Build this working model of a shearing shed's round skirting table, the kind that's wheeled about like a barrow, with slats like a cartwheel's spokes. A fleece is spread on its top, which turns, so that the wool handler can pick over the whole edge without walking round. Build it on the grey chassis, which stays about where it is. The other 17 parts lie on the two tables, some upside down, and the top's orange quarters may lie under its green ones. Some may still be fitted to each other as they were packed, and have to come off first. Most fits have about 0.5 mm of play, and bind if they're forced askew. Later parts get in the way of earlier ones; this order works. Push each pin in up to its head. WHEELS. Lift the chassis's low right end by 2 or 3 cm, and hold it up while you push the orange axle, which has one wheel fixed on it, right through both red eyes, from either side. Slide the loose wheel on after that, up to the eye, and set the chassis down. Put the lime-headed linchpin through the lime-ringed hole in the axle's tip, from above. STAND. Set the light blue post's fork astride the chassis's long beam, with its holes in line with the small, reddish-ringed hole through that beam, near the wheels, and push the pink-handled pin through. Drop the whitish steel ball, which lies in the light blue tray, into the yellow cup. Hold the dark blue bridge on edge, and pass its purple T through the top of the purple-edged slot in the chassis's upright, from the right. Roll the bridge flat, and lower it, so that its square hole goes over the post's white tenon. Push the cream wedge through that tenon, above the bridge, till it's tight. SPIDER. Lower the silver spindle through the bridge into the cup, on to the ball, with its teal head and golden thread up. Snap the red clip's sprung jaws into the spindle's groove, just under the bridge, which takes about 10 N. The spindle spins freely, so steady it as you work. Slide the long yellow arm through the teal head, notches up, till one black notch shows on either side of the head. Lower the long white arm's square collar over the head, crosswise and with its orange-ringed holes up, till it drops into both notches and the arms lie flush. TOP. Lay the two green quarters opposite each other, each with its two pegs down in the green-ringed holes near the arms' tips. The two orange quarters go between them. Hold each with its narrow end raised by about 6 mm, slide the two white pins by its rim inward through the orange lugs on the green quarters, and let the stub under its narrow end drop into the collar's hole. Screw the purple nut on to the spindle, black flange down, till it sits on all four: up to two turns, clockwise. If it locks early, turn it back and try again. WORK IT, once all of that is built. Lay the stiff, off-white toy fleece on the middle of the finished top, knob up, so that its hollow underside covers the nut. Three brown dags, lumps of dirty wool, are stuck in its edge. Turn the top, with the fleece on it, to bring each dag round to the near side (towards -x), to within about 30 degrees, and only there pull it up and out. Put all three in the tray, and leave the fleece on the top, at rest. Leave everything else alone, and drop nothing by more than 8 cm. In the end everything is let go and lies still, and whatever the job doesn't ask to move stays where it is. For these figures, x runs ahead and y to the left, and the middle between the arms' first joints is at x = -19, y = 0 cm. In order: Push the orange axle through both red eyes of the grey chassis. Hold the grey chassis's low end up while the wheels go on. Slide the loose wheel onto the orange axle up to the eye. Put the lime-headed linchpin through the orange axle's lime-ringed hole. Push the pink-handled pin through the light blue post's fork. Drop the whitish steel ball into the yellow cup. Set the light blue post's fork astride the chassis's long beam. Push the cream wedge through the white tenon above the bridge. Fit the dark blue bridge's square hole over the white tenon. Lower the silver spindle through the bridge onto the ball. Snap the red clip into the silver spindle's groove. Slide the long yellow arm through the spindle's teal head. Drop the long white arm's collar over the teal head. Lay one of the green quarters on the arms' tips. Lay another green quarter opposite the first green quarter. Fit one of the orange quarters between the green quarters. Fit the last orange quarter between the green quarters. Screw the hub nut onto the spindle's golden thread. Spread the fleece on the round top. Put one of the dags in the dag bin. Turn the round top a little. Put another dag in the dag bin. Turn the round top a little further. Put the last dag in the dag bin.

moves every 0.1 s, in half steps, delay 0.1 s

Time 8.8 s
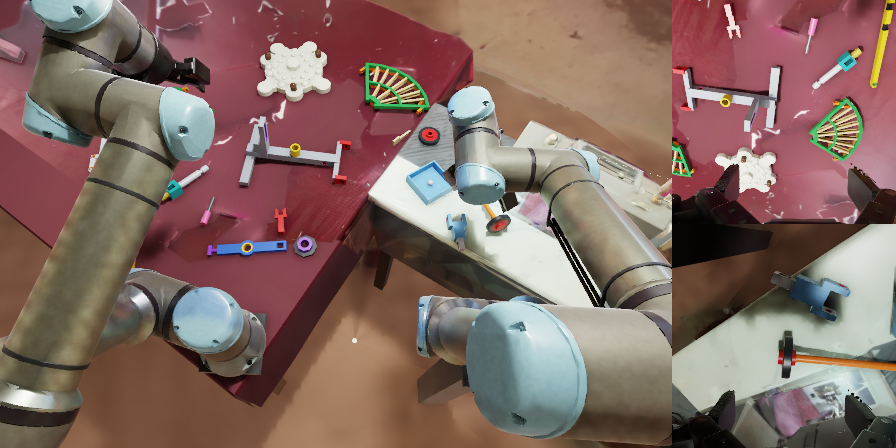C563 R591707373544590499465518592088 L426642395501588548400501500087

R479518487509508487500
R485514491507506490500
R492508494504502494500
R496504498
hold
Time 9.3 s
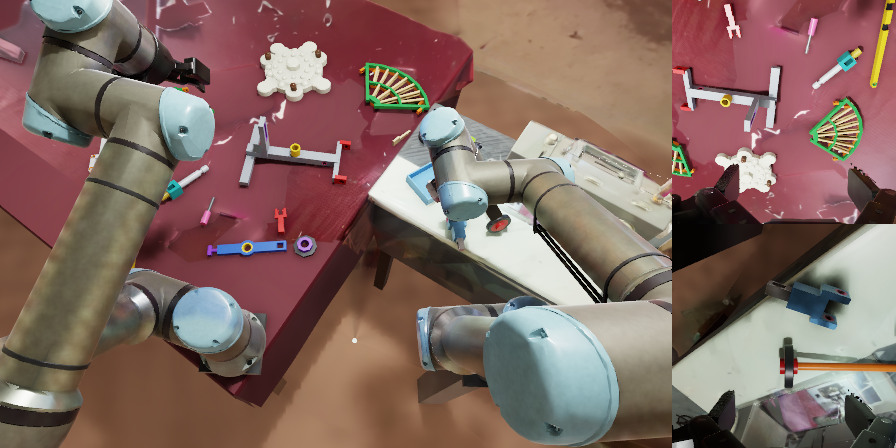C563 R587710371552585502471515595088 L426642395501588548400501500087

hold
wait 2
R504508500500500500493
R510516499500500502493
R516524501500500502476
R518528501500502502482
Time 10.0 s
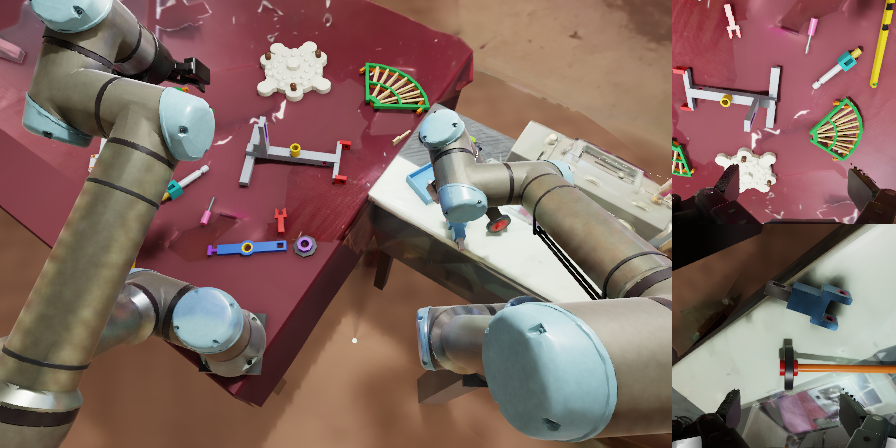C563 R588712371552586502471515594080 L426642395501588548400501500087

R518528503500502500483
R518530501
R514522501
R514522501500500500480
R514522501502500500480
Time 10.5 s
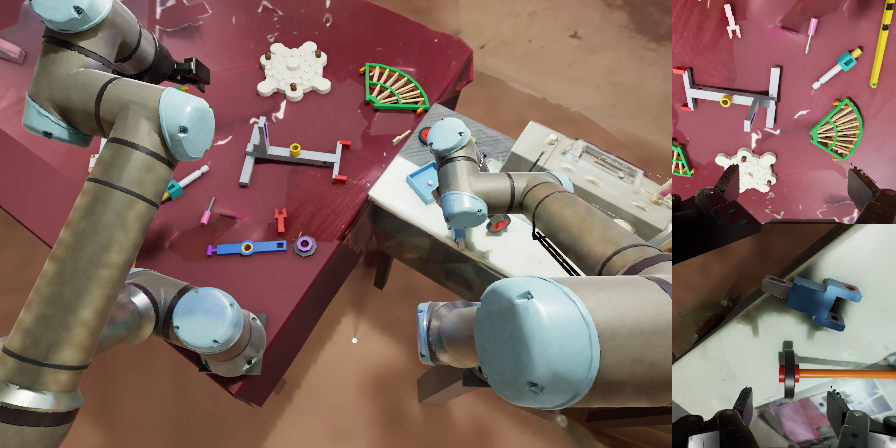C563 R592718371551586502472515595062 L426642395501588548400501500087

R518528501502500502481
R518528501
R518526503
R516528501500500500491
R518528501500500500491
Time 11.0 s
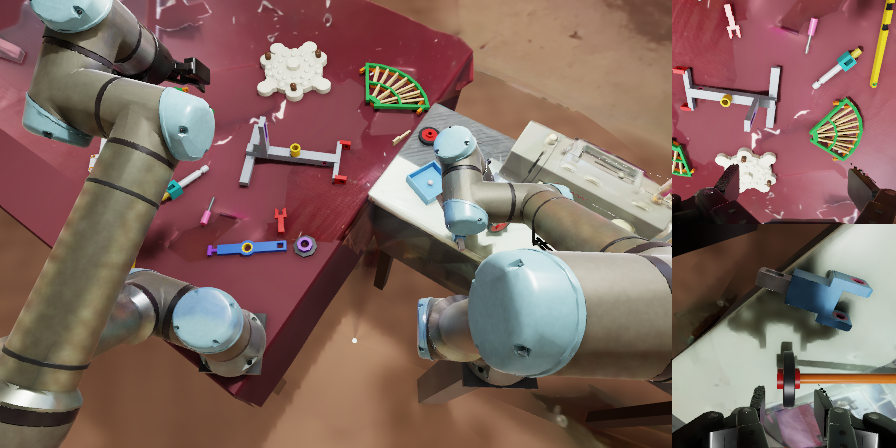C563 R595724372551586503471514595043 L426642395501588548400501500087

R518530501500500500492
R516524501
R514524501
R514524501
R512520501
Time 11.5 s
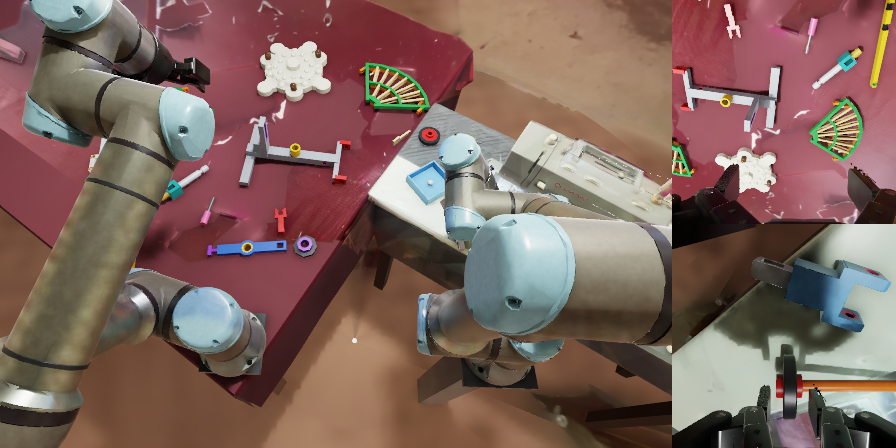C563 R599729372551586503471514595034 L426642395501588548400501500087

R508514500
R504506500500500500466
R502504500500500500466
R500500500500500500468
R500500500500500500485
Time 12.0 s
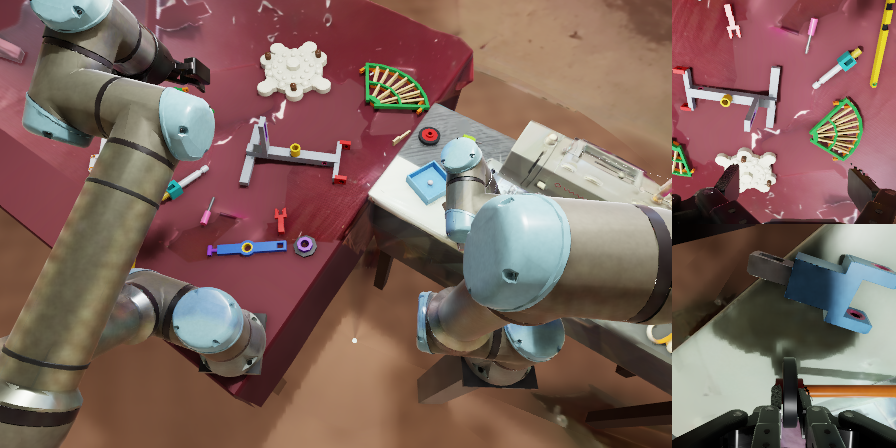C563 R600732372551586503471514595014 L426642395501588548400501500087

R500500500500500500488
R500500500500500500488
R500500500500500500488
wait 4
R500494500
R500490500
R500478500
R500470502
R500464502
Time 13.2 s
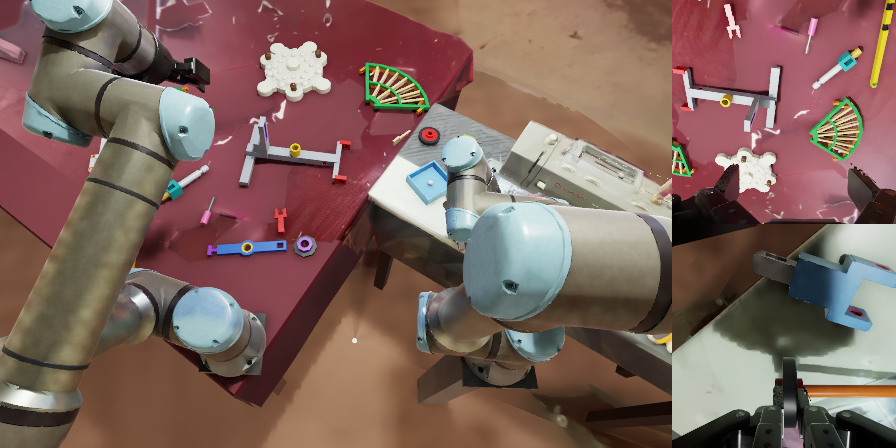C563 R600730372551586502471514595013 L426642395501588548400501500087

R500470502
R500470502
R500468502
R500464502
R500464502
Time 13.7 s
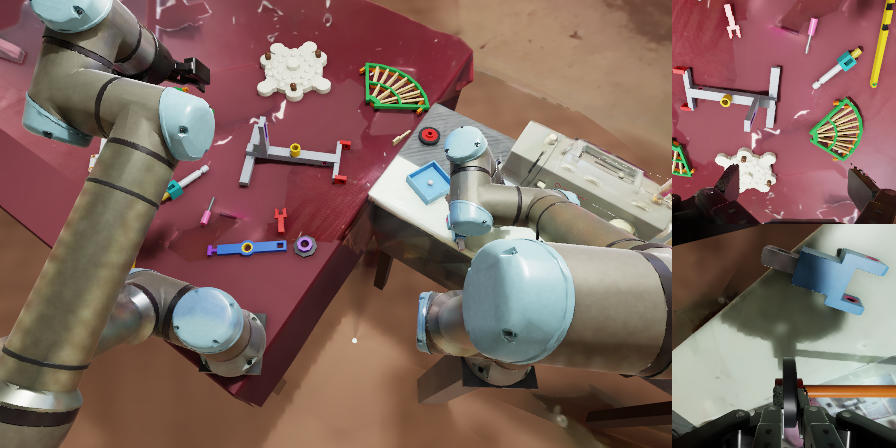C563 R600723372551586502471514595013 L426642395501588548400501500087

R500464502
R500476502
R500476502
R500474502
R500474502
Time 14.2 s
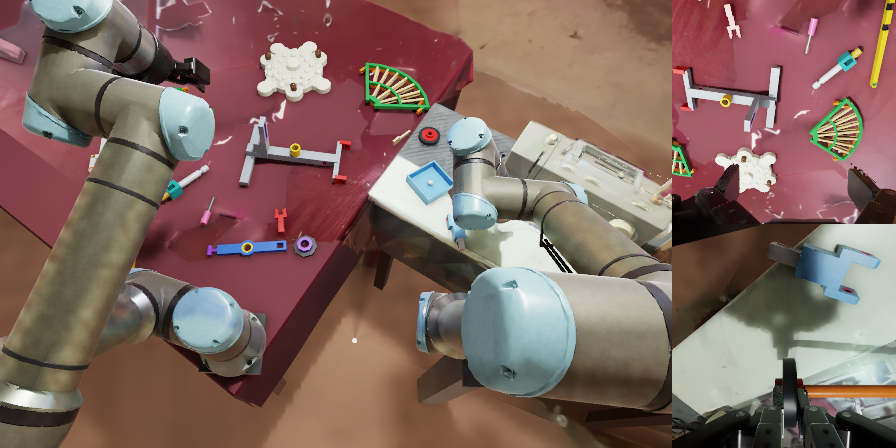C563 R600717372551586502471514595013 L426642395501588548400501500087

R500486502
R500496502
hold
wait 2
R494498508498496502490
R480496529492482506490
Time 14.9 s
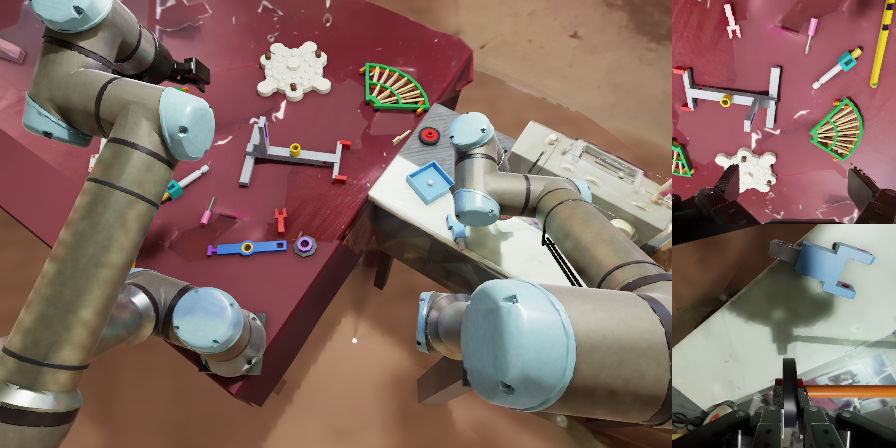C563 R600714372551586503471514595013 L426642395501588548400501500087

R455496557487464511490
R431494580481446515490
R411494595479436517490
R400494600477430519490
R395498596479430519490
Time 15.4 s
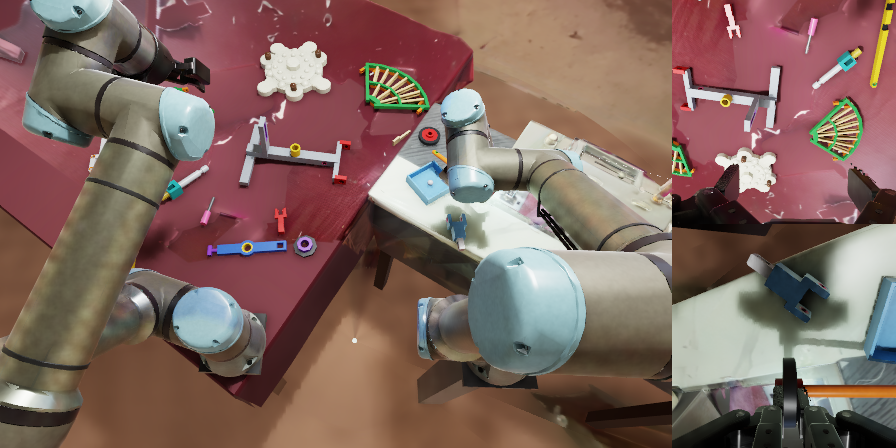C563 R587713387540591508440520577013 L426642395501588548400501500087

R401498582481434517490
R416500565487446513490
R442500541492464506490
R473502518496484502490
R494500504
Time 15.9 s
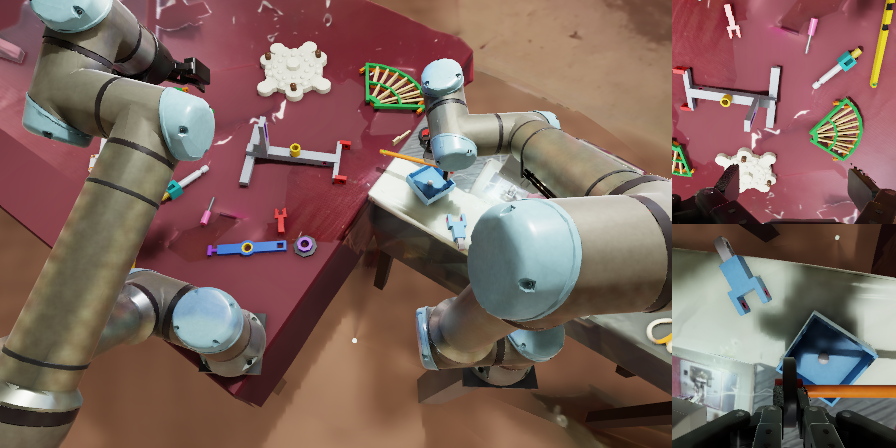C563 R569713402526596511412519544013 L426642395501588548400501500087

hold
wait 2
R498500504
R493500510498494502490
R485502523496488504490
R476502533494478508490
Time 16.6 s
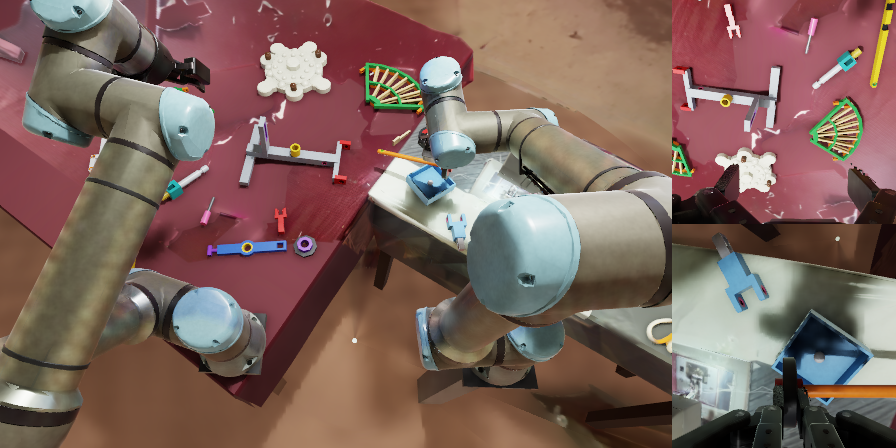C563 R568712404525596511411519541013 L426642395501588548400501500087

R471502548492472508490
R463502556491464511490
R458504567491460513490
R450506575491454515490
R447506583493450514490
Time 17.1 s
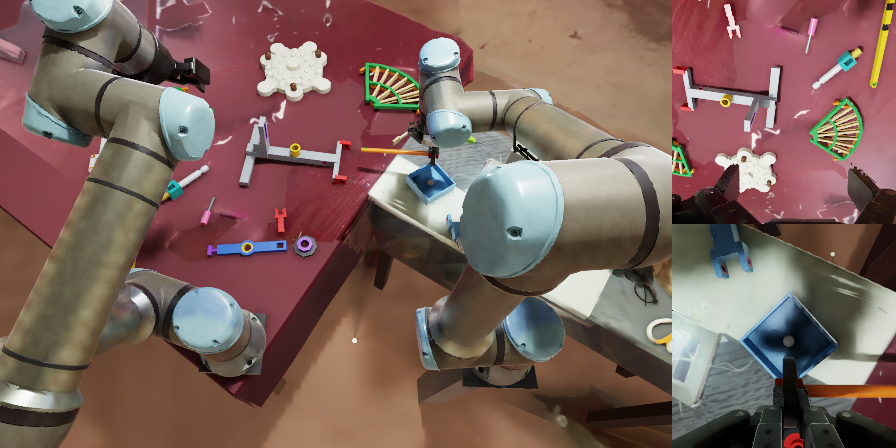C563 R559713417513599510402512513013 L426642395501588548400501500087

R443508587495446516490
R437510590495442518490
R433512594497438518490
R434512598499436518490
R434514596501436520490
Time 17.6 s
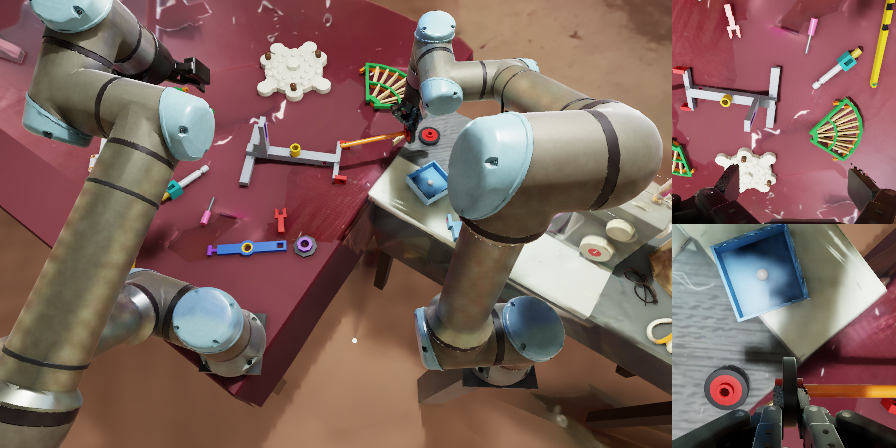C563 R547715436497600509404500472013 L426642395501588548400501500087

R432516596503436520490
R433518594507436520490
R435520592509438519490
R435520586511438521490
R439520582513442519490
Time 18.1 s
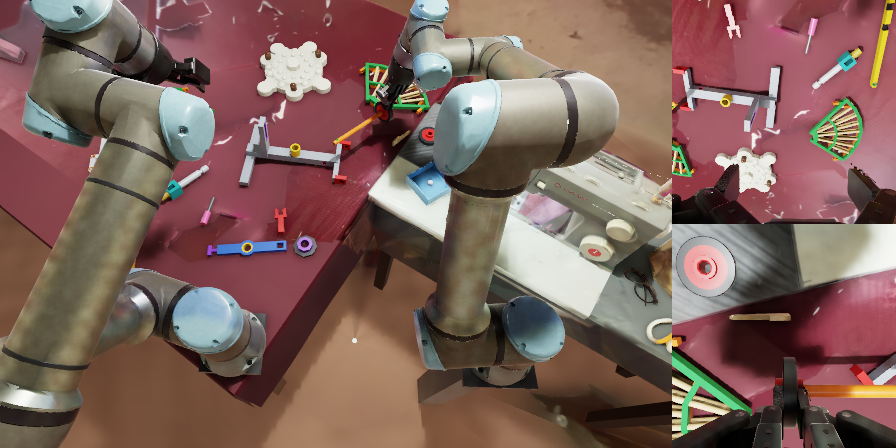C563 R532718457478597507430489429013 L426642395501588548400501500087

R442520576515444519490
R448520571515450517490
R450520563515452517490
R457518557515458515490
R463518548515462513490
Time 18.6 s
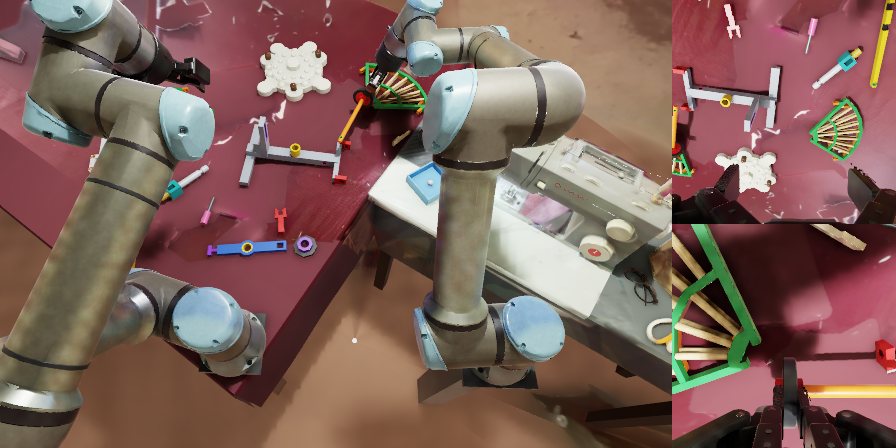C563 R519722474461592506466492406013 L426642395501588548400501500087

R468516542513470511490
R474514532511476509490
R481510523508482508490
R489506513504488504490
R496504506
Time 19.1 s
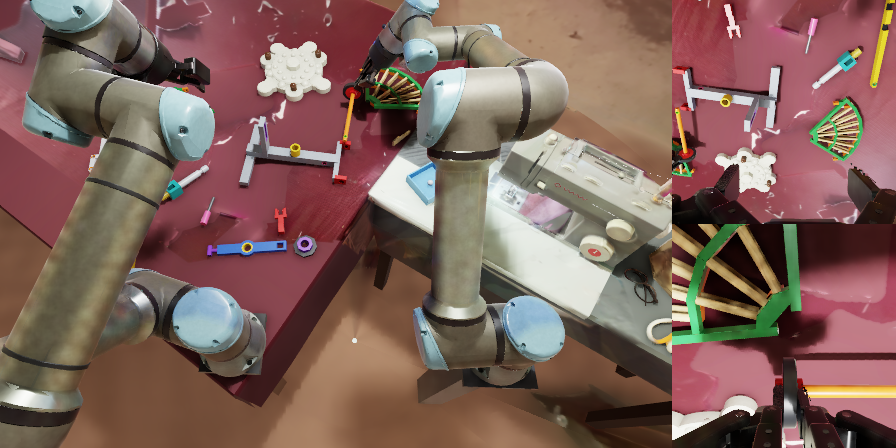C563 R513724482453588505487499401013 L426642395501588548400501500087

hold
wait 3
L502502502
L509508510498496496500
L521518521495490490500
L534532534491484484500
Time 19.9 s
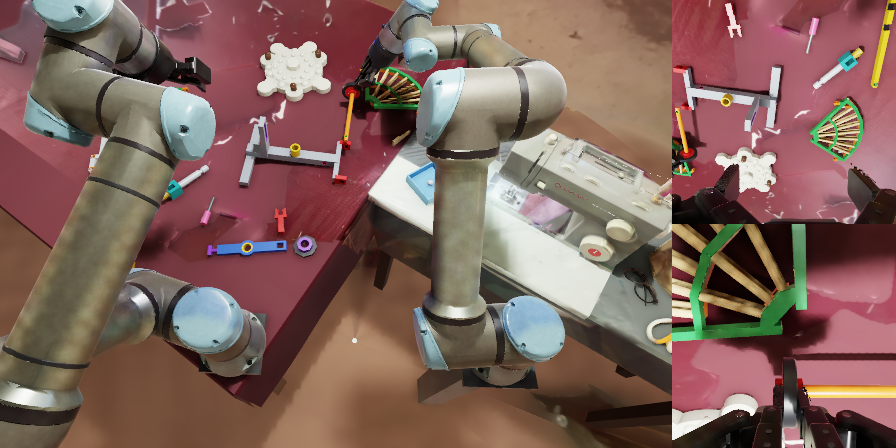C563 R513725482453588505488499401013 L427643396501588547400502499087

L543540544491478483500
L553552551487474479500
L561560556485468477500
L568572560480466473500
L574580562480462473500
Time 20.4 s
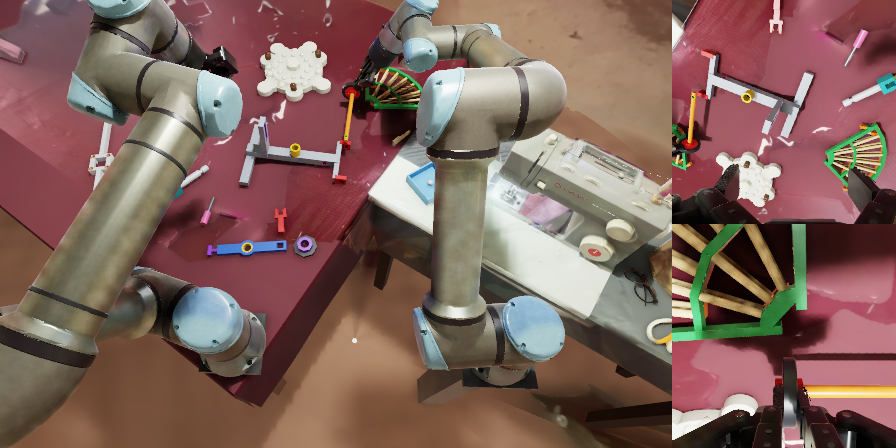C563 R513725482453588505488499401013 L438654407507592540404516478087

L578590562478458473500
L582598559476454473500
L583606555472452474500
L585612547471452476500
L583618541469450478500
